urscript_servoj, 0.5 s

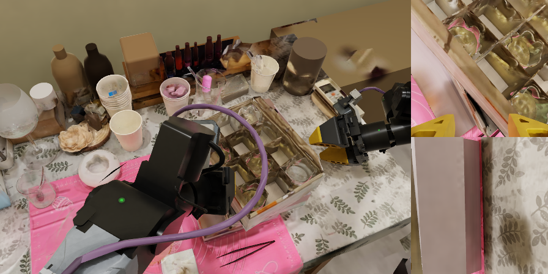R joints -28 109 64 -55 -60 -23, 329 -282 80, 33 81 -49, 1 -52 -85, 90. L joints -46 80 65 -32 3 -23, 264 -14 197, 44 -52 -73, -48 -82 30, 32. Camera 14 77 693, 55 -17 -82, -30 -95 0
servoj([-0.4901, 1.9083, 1.1203, -0.9519, -1.0462, -0.4030]) # right
rq_move(7) # right
servoj([-0.8048, 1.3946, 1.1386, -0.5672, 0.0466, -0.3978]) # left
rq_move(168) # left

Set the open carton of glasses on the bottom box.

servoj([-0.5443, 1.9589, 1.0821, -1.1669, -1.1957, -0.6250]) # right
rq_move(1) # right
servoj([-0.9108, 1.7424, 1.6728, -1.1455, -0.2540, -0.8685]) # left
rq_move(171) # left
